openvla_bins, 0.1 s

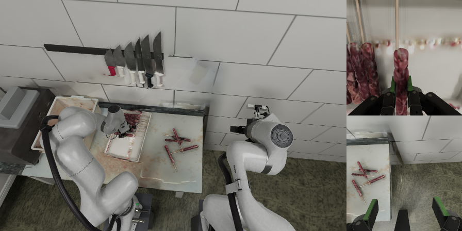R 340 68 902, 3 2 100, 100 9 -4, 91. L -370 145 1422, -2 54 84, -13 83 -54, 20. Camera 1356, 2 -52 -85

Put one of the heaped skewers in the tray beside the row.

128 128 128 128 128 128 255 128 131 133 128 128 128 1
